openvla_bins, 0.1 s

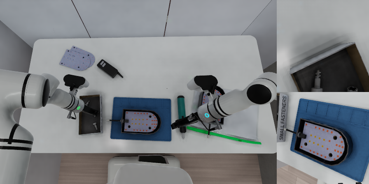R 145 127 677, -44 41 80, 85 -8 51, 22. L -204 101 842, 25 33 91, 92 20 -32, 8. Camera 852, -3 -28 -96

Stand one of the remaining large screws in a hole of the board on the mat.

128 128 128 128 128 128 92 126 129 126 130 127 138 8
